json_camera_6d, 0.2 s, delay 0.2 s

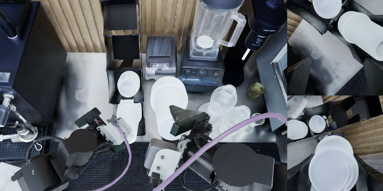R 52 56 503, -70 -45 56, 27 -89 -37, 56. L -112 83 706, 42 -51 75, 63 76 17, 77. Camera 948, -2 -45 -89
{"right": {"position": [0.052, 0.056, 0.503], "rotation": [-0.663, 0.105, -0.741, 0.274, -0.887, -0.372], "gripper": 0.056}, "left": {"position": [-0.112, 0.083, 0.706], "rotation": [0.655, -0.397, -0.643, 0.625, 0.762, 0.167], "gripper": 0.077}}

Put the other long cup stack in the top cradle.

{"right": {"position": [0.002, 0.014, 0.497], "rotation": [-0.595, 0.103, -0.797, 0.355, -0.856, -0.375], "gripper": 0.015}, "left": {"position": [-0.108, 0.108, 0.713], "rotation": [0.704, -0.172, -0.689, 0.427, 0.878, 0.217], "gripper": 0.076}}
